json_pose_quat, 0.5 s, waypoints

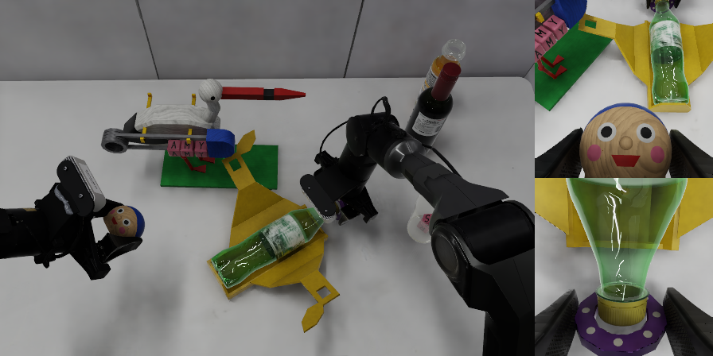R 378 -132 39, -10 15 -98, 83 56 0, 56. L 268 192 212, 35 -57 -74, -85 -53 1, 55. Camera -1 -13 879, 46 0 -89, 0 -100 0
{"right": {"position": [0.378, -0.132, 0.039], "rotation": [0.079, -0.469, -0.878, -0.043], "gripper": 0.056}, "left": {"position": [0.268, 0.192, 0.212], "rotation": [0.177, 0.817, -0.450, 0.313], "gripper": 0.055}}

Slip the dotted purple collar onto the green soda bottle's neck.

{"right": {"position": [0.376, -0.126, 0.047], "rotation": [0.049, -0.472, -0.880, -0.027], "gripper": 0.045}, "left": {"gripper": 0.044}}
